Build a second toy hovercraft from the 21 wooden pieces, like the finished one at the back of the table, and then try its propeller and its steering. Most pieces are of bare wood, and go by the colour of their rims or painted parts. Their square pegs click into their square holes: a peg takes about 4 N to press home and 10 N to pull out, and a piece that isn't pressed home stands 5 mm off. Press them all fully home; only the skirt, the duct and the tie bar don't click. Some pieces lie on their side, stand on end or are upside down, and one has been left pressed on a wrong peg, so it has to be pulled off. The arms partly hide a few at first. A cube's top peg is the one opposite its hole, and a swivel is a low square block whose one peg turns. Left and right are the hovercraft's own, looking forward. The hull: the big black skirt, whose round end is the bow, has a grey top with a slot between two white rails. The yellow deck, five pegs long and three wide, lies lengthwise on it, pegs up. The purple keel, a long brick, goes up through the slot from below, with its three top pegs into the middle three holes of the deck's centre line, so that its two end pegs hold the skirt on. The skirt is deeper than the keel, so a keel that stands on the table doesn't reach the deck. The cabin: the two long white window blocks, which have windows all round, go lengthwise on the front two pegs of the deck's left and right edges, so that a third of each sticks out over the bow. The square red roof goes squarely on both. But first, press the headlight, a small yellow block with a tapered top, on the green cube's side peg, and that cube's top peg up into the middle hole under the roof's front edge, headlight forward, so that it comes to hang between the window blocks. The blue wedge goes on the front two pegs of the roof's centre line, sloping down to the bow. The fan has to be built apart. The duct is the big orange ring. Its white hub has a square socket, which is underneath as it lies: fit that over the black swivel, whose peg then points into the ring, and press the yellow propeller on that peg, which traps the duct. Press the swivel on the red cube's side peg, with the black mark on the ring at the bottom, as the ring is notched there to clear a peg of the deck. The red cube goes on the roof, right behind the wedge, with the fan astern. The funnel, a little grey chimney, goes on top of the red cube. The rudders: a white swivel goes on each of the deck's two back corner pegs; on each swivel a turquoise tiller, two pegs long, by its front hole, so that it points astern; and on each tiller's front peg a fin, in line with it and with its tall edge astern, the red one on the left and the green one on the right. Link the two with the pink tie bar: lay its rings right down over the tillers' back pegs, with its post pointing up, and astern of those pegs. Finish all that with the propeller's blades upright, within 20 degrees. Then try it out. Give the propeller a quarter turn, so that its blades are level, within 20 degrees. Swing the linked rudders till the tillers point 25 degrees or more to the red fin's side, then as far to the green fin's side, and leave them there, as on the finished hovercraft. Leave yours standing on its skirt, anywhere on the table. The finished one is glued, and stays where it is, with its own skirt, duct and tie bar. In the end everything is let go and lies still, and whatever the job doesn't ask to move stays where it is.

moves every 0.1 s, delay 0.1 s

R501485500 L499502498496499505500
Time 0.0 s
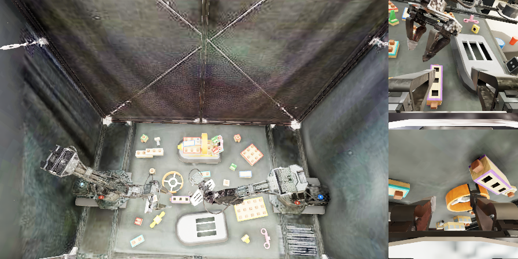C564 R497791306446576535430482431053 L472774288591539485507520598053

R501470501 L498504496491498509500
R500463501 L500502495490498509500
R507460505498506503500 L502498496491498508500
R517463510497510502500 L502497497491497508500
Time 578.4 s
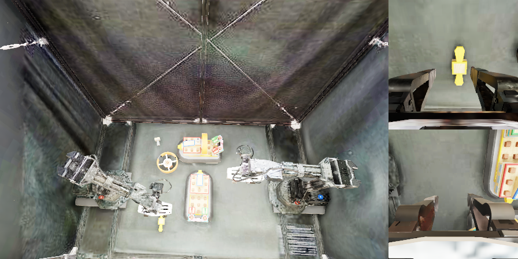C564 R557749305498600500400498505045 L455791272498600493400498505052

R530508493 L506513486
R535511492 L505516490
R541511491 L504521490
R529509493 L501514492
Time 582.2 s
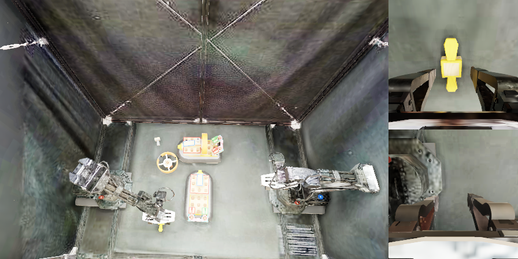C564 R590759301499600500400499503045 L458802266501600491400501504052

L498507501
L498505501
L498504501
L498504502
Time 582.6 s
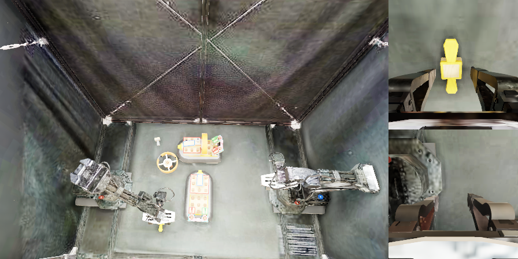C564 R590759301499600500400499503045 L458803266501600491400501504052

L498504502
L498503501
L499502501
hold
hold
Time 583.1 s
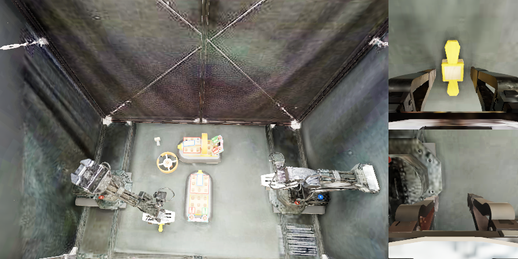C564 R590759301499600500400499503045 L457804266500600491400500504052

L500500500499499500460
L501500500499499500460
L501500501500500500460
L500499500500500500470
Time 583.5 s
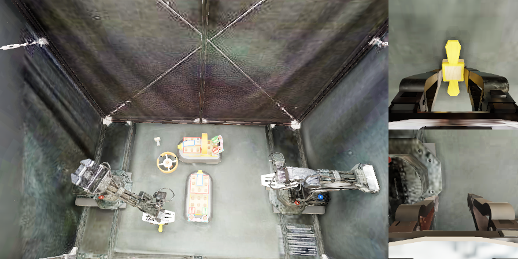C564 R590759301499600500400499503045 L457804266500600491400500504030

L501499500500500500470
L501499500500500500470
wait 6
L501481500
L501463500
L510454512499493499490
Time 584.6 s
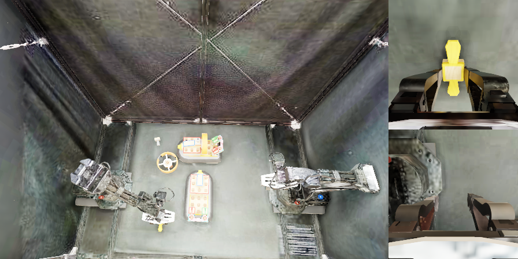C564 R591759301499600499400499503045 L456800266499600491400499505030

L518456525499487498490
L523471536500482498490
L522482540500481499490
L518491533500484499490
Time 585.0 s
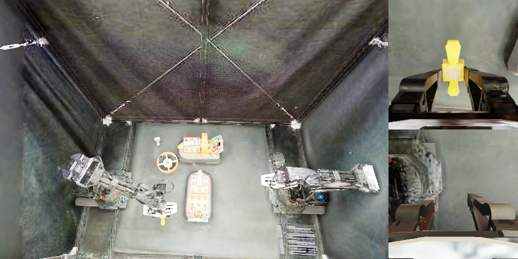C564 R591759301499600499400499503045 L462789276501600491401500489030

L515493534500484499490
L516492536499483498490
L514493534499485498490
L513493536500484498490
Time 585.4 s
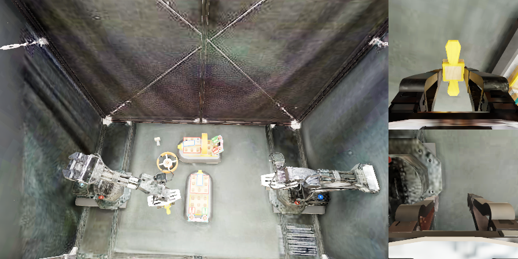C564 R591759301499600499400499503045 L466788289502600491404500471030

L511493537500483499490
L510493535500484499490
L508493537500484498490
L506493539500483498490
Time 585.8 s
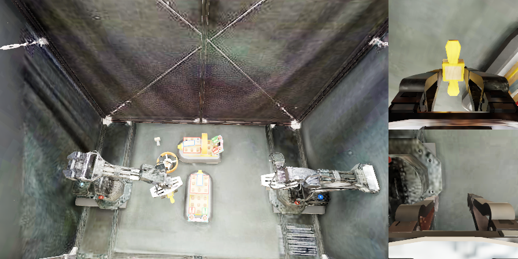C564 R591759301499600500400499503045 L469787300504600492411500455030

L505493536500485498490
L503493538500484498490
L502493540500483499490
L501493537500484499490
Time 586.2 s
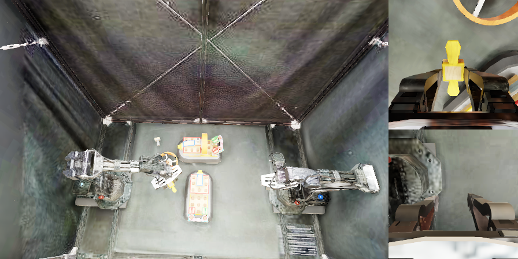C564 R591759301499600500400499503045 L469786313506600492420500440030

L499493538500484499490
L497493539501483498490
L497493537501484498490
L495494536501485498490
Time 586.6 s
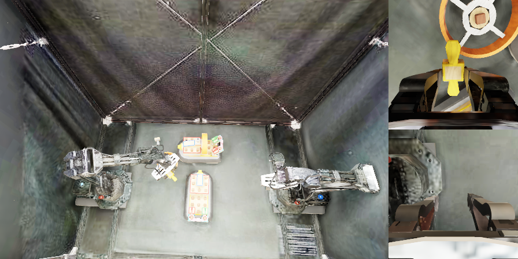C564 R590759301499600500400499503045 L467785326507600494433500426030

L494494533500486498490
L494494531500487499490
L495494526500489499490
L497500518501491499490
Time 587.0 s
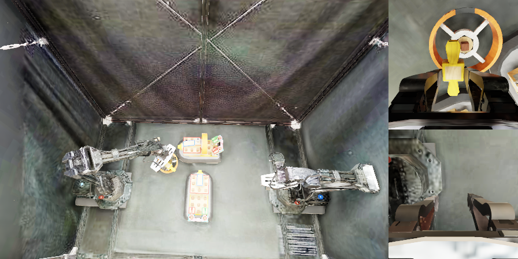C564 R590759301499600500400499503045 L464784336508600495444501417030

L498505512501493499490
L498508509501495499490
L497509507500496500490
L495511506499497501490
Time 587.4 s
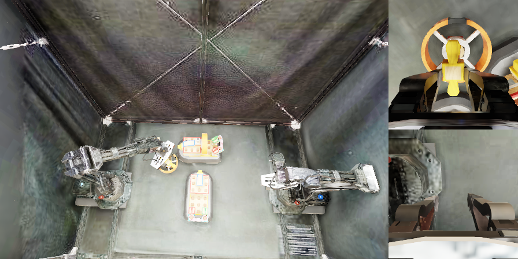C564 R590759301499600500400499503045 L464785339510599497448503415030

L495510506499496501490
L496510505499497501490
L496507503
L496505503
